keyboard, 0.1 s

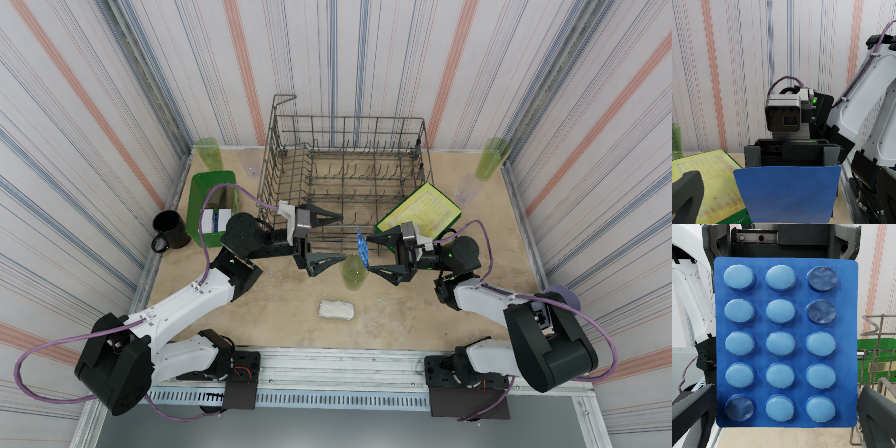R 78 691 361, -99 -11 1, 1 2 100, 73. L 5 614 359, 99 -11 5, 5 -2 -100, 90. Camera 952, 0 84 54, 100 0 0

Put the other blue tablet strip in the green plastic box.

R> x5 L> d3 f1
